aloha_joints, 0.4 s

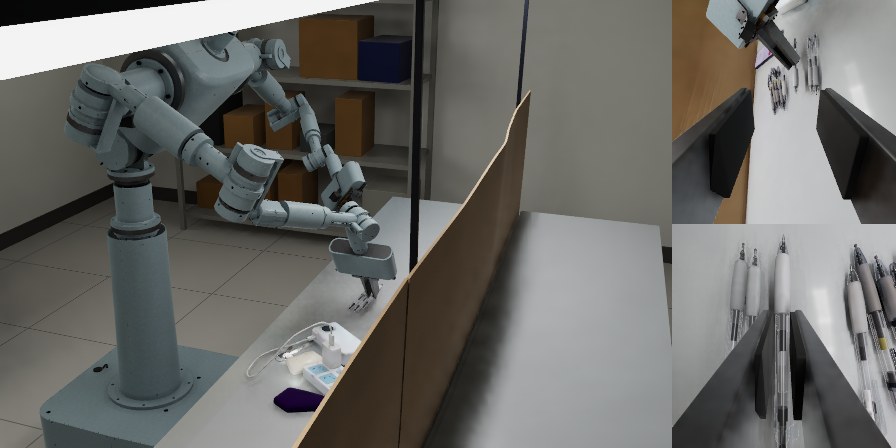R joints 19 81 -3 -65 86 46 -37, 482 21 38, 3 51 -86, 100 -5 1, 10. L joints 38 36 -30 -117 -1 9 30, 369 212 146, 52 -74 -43, -61 3 -79, 41. Camera 1001 -1676 867, -32 88 -34, 94 34 0
[0.660, 0.624, -0.525, -2.045, -0.023, 0.151, 0.516, 0.47, 0.327, 1.420, -0.056, -1.126, 1.510, 0.803, -0.645, 0.11]

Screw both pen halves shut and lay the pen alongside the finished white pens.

[0.660, 0.623, -0.529, -2.037, -0.024, 0.137, 0.516, 0.47, 0.298, 1.405, -0.045, -1.131, 1.519, 0.757, -0.666, 0.04]
